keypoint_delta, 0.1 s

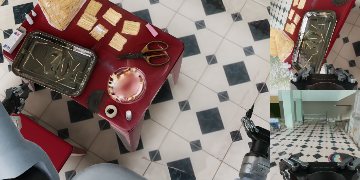R 432 1052 235, 40 24 88, 91 -2 -41, 103. L -377 1134 333, 20 70 68, 0 70 -72, 25. Camera 1210, 0 96 27, 100 0 0

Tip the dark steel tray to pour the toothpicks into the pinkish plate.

L500520494504490511514492500
